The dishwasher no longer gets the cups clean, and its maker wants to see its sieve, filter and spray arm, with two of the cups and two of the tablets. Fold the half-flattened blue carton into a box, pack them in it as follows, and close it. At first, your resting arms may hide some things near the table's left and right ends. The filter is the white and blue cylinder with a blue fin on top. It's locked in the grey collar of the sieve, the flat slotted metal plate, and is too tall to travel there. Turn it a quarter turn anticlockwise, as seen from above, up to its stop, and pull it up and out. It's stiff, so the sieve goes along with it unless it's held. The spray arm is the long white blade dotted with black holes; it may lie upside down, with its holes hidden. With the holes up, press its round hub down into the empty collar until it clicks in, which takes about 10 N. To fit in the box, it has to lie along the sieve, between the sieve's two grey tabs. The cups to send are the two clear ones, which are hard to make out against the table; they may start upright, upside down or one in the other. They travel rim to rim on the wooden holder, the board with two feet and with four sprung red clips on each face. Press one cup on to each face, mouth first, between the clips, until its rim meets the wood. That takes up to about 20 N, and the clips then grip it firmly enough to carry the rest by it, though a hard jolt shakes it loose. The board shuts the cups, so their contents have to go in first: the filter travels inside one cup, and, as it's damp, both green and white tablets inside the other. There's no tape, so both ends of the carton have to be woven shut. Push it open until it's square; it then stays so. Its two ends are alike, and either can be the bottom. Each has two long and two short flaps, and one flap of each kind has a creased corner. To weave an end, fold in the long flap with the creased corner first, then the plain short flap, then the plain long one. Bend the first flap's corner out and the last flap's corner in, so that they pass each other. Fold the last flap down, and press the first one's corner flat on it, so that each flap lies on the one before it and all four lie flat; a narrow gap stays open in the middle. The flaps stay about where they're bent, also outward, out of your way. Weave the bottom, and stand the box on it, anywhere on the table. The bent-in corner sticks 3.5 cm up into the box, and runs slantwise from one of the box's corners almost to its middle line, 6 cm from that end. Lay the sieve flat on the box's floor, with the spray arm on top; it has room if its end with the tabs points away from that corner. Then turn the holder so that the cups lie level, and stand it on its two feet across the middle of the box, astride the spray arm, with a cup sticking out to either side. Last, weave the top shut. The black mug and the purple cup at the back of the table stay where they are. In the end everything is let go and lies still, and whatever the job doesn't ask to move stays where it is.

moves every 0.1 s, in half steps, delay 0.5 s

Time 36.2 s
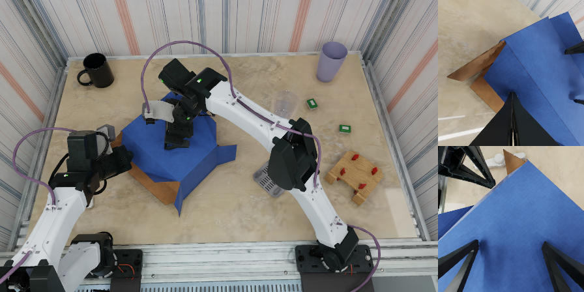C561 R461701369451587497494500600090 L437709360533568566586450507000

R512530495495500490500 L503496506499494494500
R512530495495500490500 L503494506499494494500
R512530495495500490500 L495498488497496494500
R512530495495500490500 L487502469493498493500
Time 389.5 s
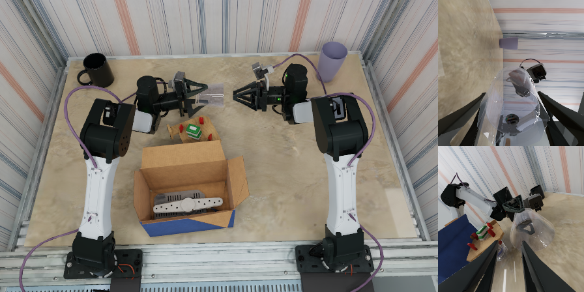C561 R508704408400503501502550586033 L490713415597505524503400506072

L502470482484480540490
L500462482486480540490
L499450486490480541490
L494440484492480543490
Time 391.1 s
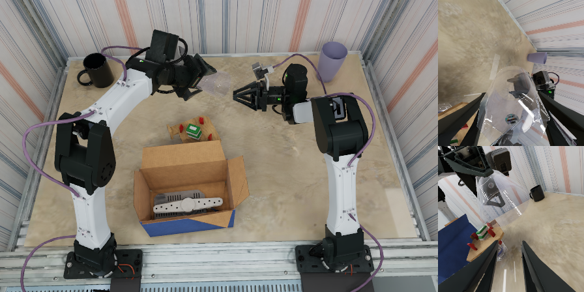C561 R508704408400503501502550586033 L490688407562568540563427526072

L445478415496516561490
L444478417496516561490
L440478418494516563490
L437482416492514563490
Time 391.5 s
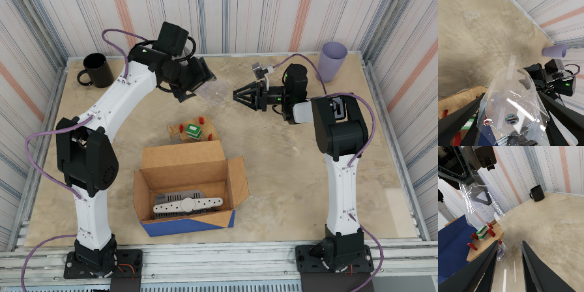C561 R508704408400503501502550586033 L488687399546582535581445522072

L435488416492514565490
L442500425490512557490
L450504437491510551490
L459508454492508539490
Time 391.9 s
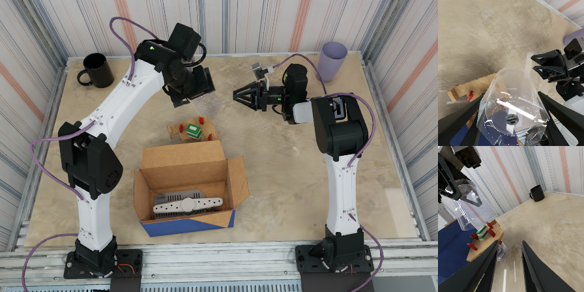C561 R508704408400503501502550586033 L485684390528591532593466515072

L469514467493506531490
L471524475490504525490
L470530479488502523490
L470534479486500521490
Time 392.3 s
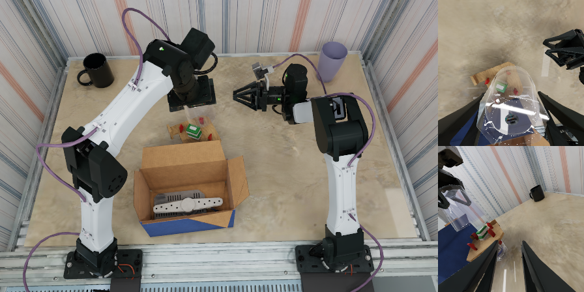C561 R508704408400503501502550586033 L483683382510595530599487507072

L470540479484500522490
L472544479484500522490
L472546479484500522490
L472544479484500522490
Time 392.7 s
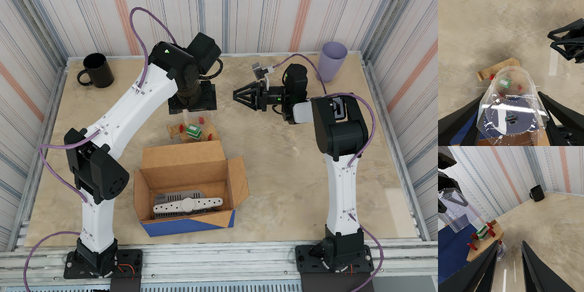C561 R508704408400503501502550586033 L482683380507595530600492505072

L472536481486500519490
L472530481488500519490
L472526479490500519490
L472526479490500519490
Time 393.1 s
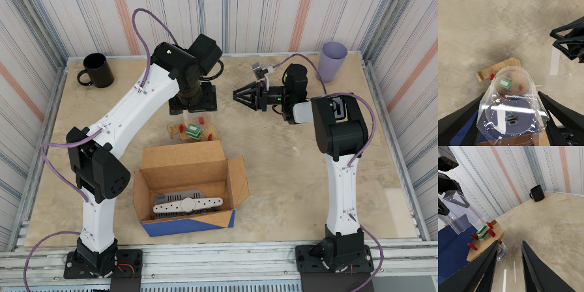C561 R508704408400503501502550586033 L482685380505596528600493505072

L472524481490500517490
L474520480492500517490
L476518482491502515490
L481512486493502513490
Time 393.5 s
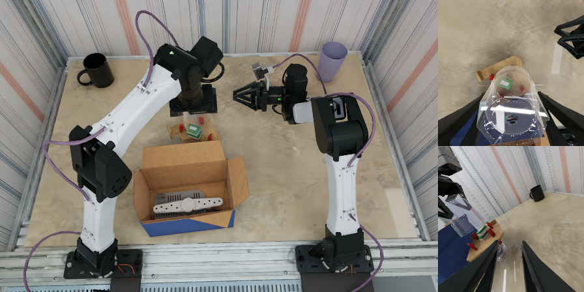C561 R508704408400503501502550586033 L482687380504596527600494505072

L487506489495502509490
L493504493496500504490
L497504494
hold
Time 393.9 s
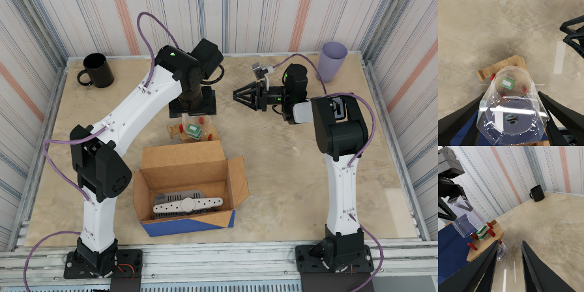C561 R508704408400503501502550586033 L481689379501597525600498505072

hold
hold
hold
L506504501
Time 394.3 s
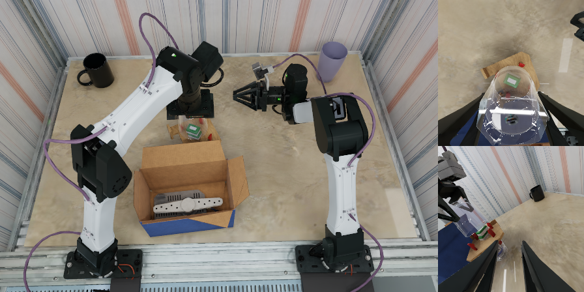C561 R508704408400503501502550586033 L479689378497597524600502505072

L512506503502500502490
L515510505
L513512507504500500490
L507512509
L505512510506496495490
L507502513507496493490
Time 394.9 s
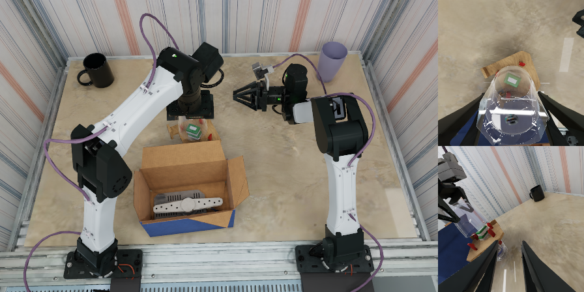C561 R508704408400503501502550586033 L479690378497597523600503504072

L507506513507496493490
L507512511506496495490
L505516512506496495490
L507514513506496495490
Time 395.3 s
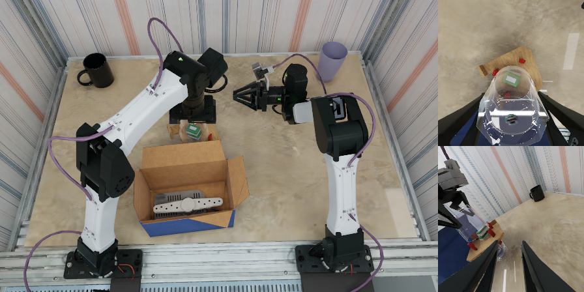C561 R508704408400503501502550586033 L480693376494598521600505503072

L508512515506496495490
L510510519507496493490
L510510521507496493490
L510508521507496493490
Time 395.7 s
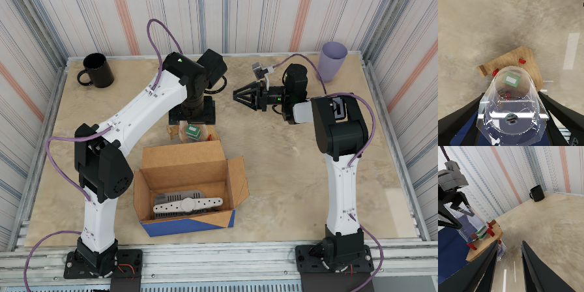C561 R508704408400503501502550586033 L479694375494598520600506502072

L512506523507496493490
L512506523507496493490
L512506521507496493490
L512506521507496493490
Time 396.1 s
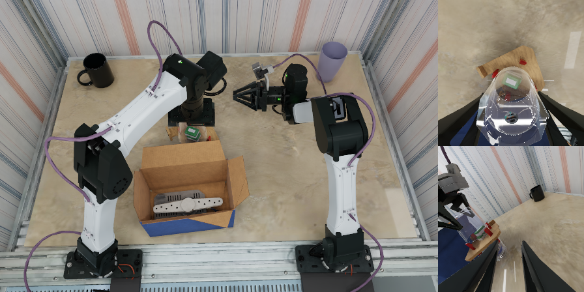C561 R508704408400503501502550586033 L479694374493598519600506502072

L514506521507498493490
L514506519507498493490
L514506517507498493490
L514506517505498493490
L514506515505498493490
L514506515505498491490
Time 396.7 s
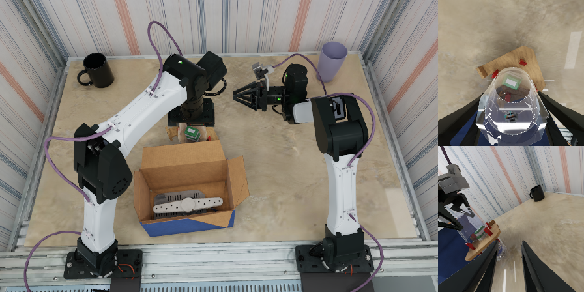C561 R508704408400503501502550586033 L479694375493598520600507502072

L514506515505498491490
L514506515505498491490
L515506513503498494490
L515506513503498492490
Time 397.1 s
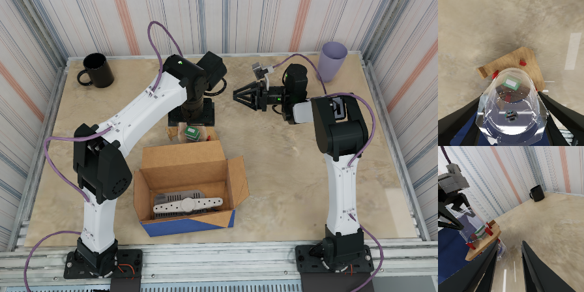C561 R508704408400503501502550586033 L479694375493597521600507503072

L515506513503498492490
L513506513503498492490
L515506511503498494490
L515506509501498494490
L515504509501498494490
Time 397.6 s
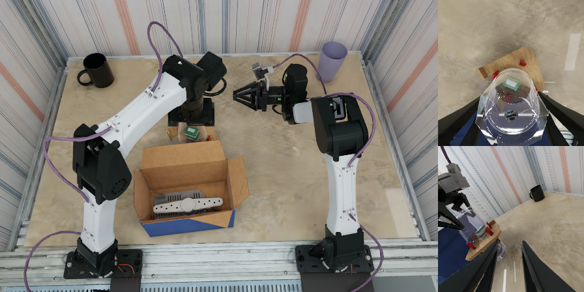C561 R508704408400503501502550586033 L479694376493597522600506503072

L513504511501498494490
L513504509501498494490
L513504509501498494490
L513504509501498494490
L513504509501498494490
L513504507501498494490
L513506507501498494490
L511506507501498494490
L511506505
L511506505
L510506503
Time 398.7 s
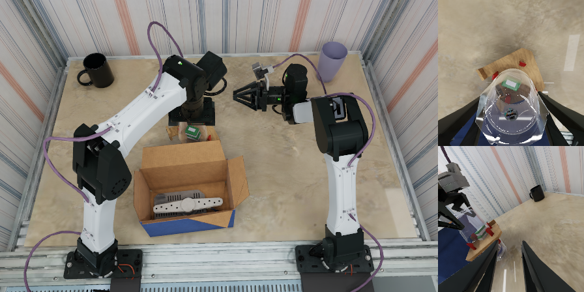C561 R508704408400503501502550586033 L479694376494597523600506503072

L510506503
L510506503
L510506501
L510504501
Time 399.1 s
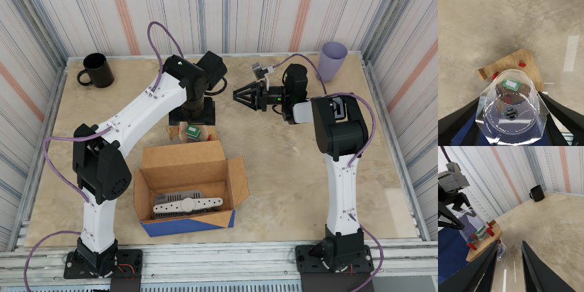C561 R508704408400503501502550586033 L479694377494597524600506503072

L510506501
L506498499498498496490
L504492496496498496490
L506486497
L508480499500498496490
L508478501504498496490
L506478501506498495490
L504476504510498495490
L502476504512498497490
L502474504516498496490
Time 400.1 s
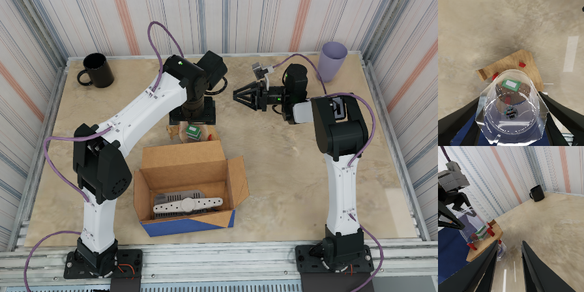C561 R508704408400503501502550586033 L480694378494597524600505503072

L503474506518498496490
L503474506518498496490
L503472508518496496490
L500474504518496496490
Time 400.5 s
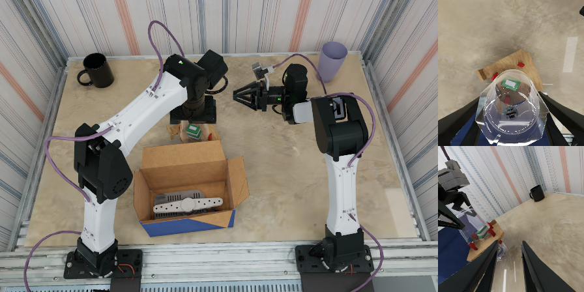C561 R508704408400503501502550586033 L480694378494597525600505503071

L500474502516498496490
L500476504514498497490
L500476504512498497490
L500476504510496497490
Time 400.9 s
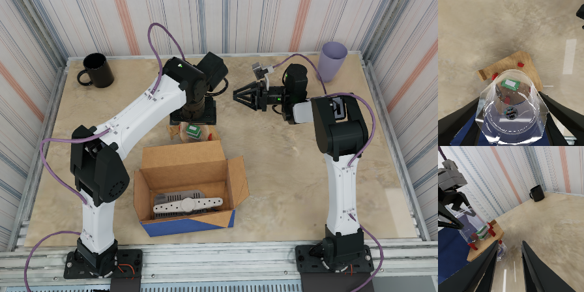C561 R508704408400503501502550586033 L480694377494596529600505502071

L500478504510496497490
L500478504510496497490
L500478504508498497490
L500478504508498497490
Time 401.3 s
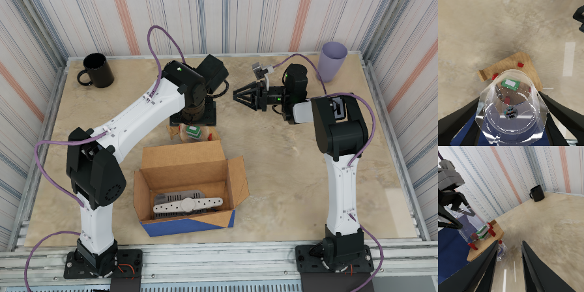C561 R508704408400503501502550586033 L480693377495595531600505502071

L498480500
L494482497
L493484493
L495484492
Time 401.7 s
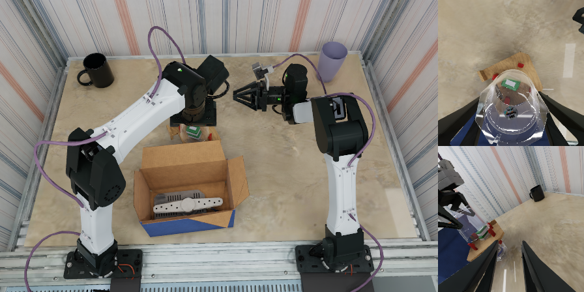C561 R508704408400503501502550586033 L480693377494594533600505504071

L495488492
L495494492
L495498494
L495500494
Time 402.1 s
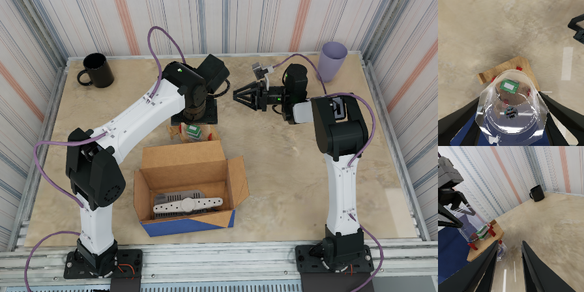C561 R508704408400503501502550586033 L481692379495593536600504505071

L498500496
hold
hold
hold
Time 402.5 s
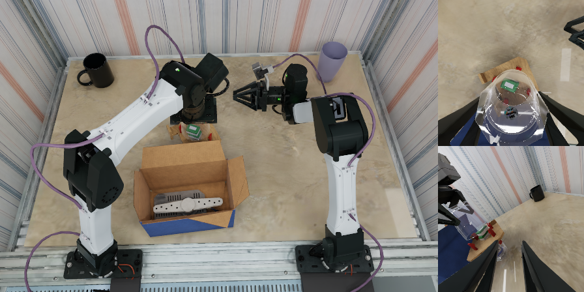C561 R508704408400503501502550586033 L481691378496593537600503505071

L502498502
L502498502
hold
hold
hold
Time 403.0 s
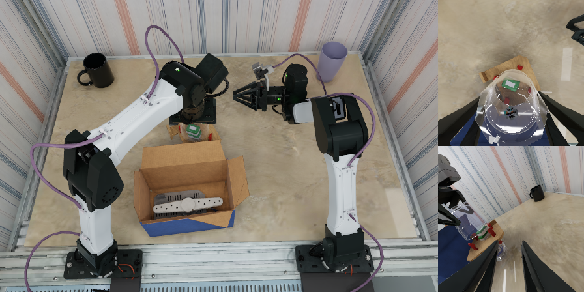C561 R508704408400503501502550586033 L480691378495593536600504505071

L502500504
L503500506
L503502506
L502508504
L500516504
L500518502
L500522502
L498524500
L498526500
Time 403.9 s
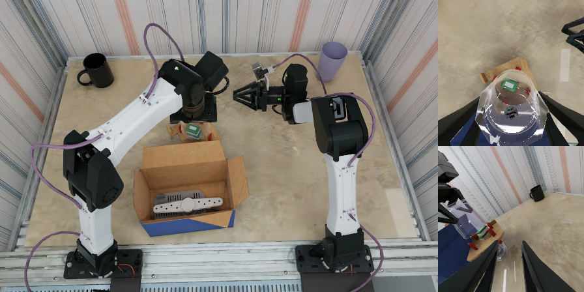C561 R508704408400503501502550586033 L481689378496593537600502505071

L498530500
L498532500
L498534500
L498532502
L500530502
L500526504
L502522504
L503518506
L503518506
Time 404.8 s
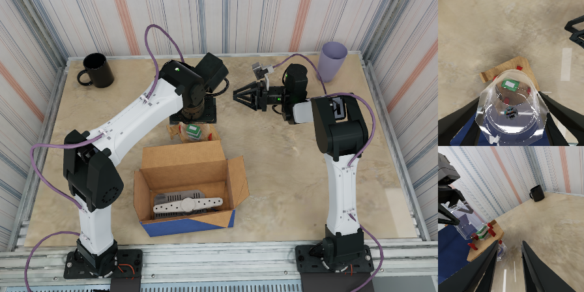C561 R508704408400503501502550586033 L480691378495593536600504505071

L502518504
L502518504
L500514504
L502508504
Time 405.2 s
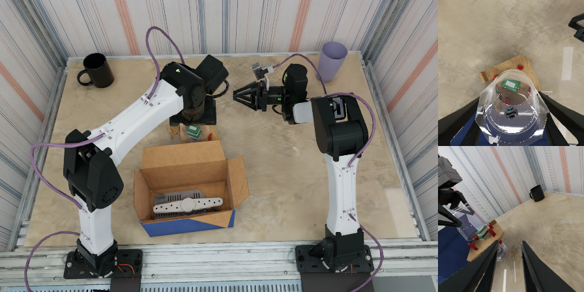C561 R508704408400503501502550586033 L480692378495593535600504505071

L502504504
hold
hold
hold
hold
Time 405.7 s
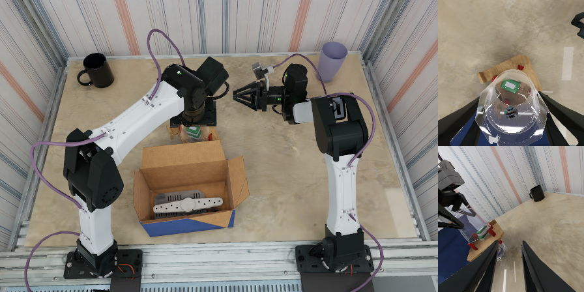C561 R508704408400503501502550586033 L480694378495593536600504505071

hold
hold
hold
hold
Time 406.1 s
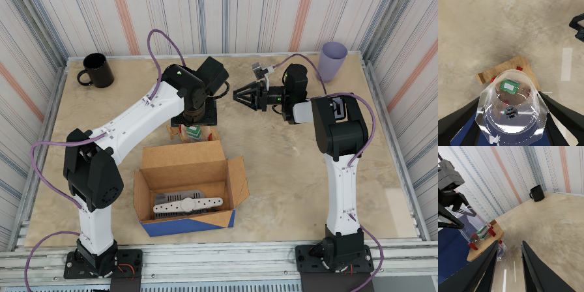C561 R508704408400503501502550586033 L481694378495593536600503504071

hold
L498504500
L498506500
L498508500
L500508500
L502508502
L502510502
L502512502502500498490
L502518502
L504522502
L504528504
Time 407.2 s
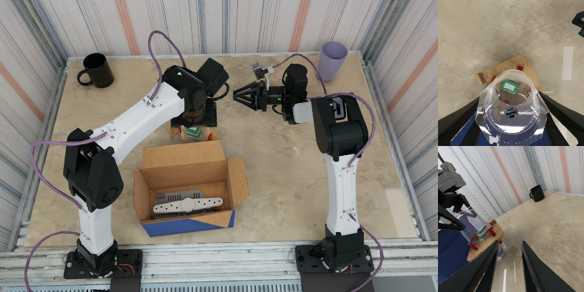C561 R508704408400503501502550586033 L480695378495593536600504504071

L504534504
L502540504
L498552496490500505490
L493562489485500508490
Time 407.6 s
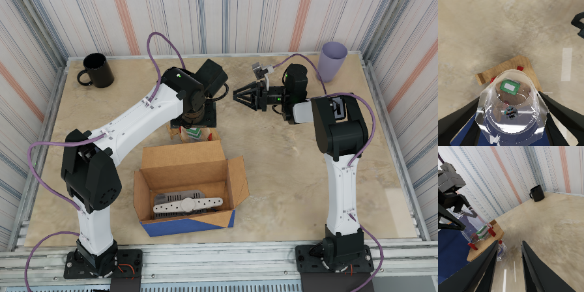C561 R508704408400503501502550586033 L480695378496593537600503504071

L490572483479500510490
L488582479475500513490
L486592475471500515490
L483602470468500517490
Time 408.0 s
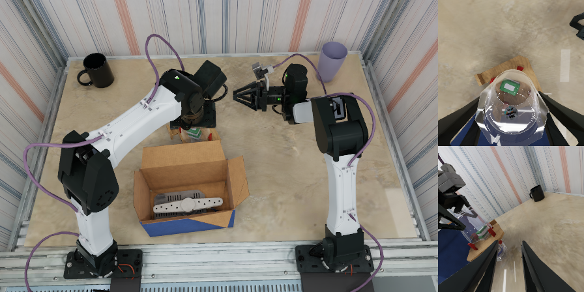C561 R508704408400503501502550586033 L480695378497592539600502504071

L479612466464500520490
L476618462460500522490
L476612462460498520490
L474606456460498520490
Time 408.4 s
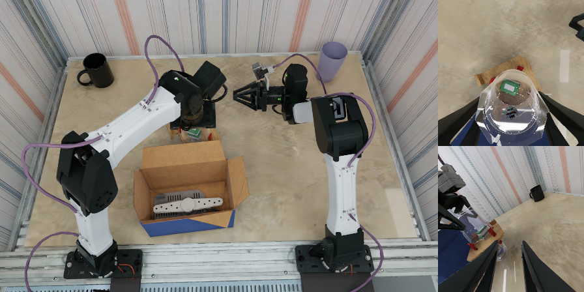C561 R508704408400503501502550586033 L480695378497592539600501504071

L474606458460498520490
L472606459460498520490
L472604461462498520490
L472604461462498520490
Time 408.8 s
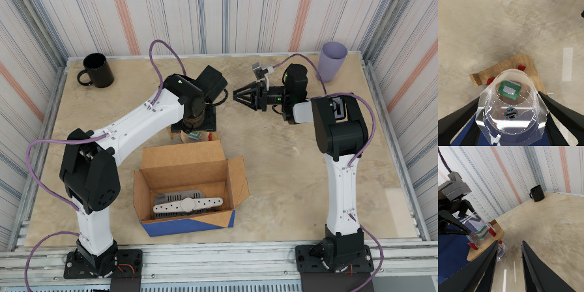C561 R508704408400503501502550586033 L480700378495593537600504504072

L479586468470498517490
L484570477475498513490
L490552485481498510490
L495536490488500505490
L502520496492500501490
L504504500498500498490
L504504498
L504506500
L504506498
L504506498
L504506498
L502506500
L502506500
L504506500
L504504498
L502504500
L502504500
L502504500
L502504500
L502504500
L500504500
L500504498
L500504498
R499502488488500499500 L500504498498500500521
R498504478474498499500 L500504498498500500521
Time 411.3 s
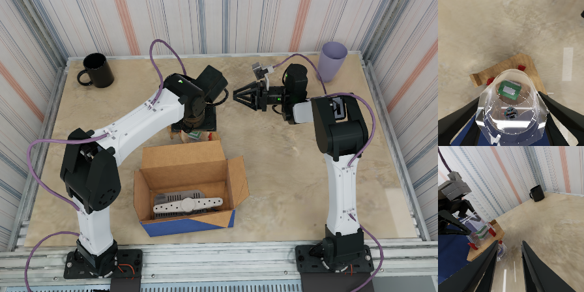C561 R508704408400503501502550586033 L480700378495593537600504504071

R497506466462496500500 L500504498498500500517
R496500460454496499500 L496496502
R494490456454496501500 L488476497502498504500
R490480455456494500500 L483460492499498506500
